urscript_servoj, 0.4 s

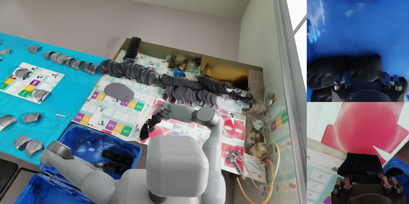R joints 32 77 -103 68 -113 7 40, 495 89 71, -11 49 -86, -97 -22 0, 54. L joints -14 -30 129 -99 88 14 19, 258 360 -130, 32 -12 -94, 33 94 -1, 65. Camera -88 24 1332, 56 0 -83, 2 -100 1
servoj([0.5613, 1.3409, -1.7957, 1.1926, -1.9766, 0.1299, 0.7043]) # right
rq_move(102) # right
servoj([-0.2468, -0.5190, 2.2428, -1.7265, 1.5384, 0.2517, 0.3392]) # left
rq_move(68) # left

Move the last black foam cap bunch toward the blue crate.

servoj([0.5196, 1.3419, -1.7589, 1.1690, -2.0150, 0.1423, 0.7102]) # right
rq_move(220) # right
servoj([-0.2284, -0.5466, 2.2224, -1.7155, 1.5218, 0.2553, 0.3505]) # left
rq_move(181) # left
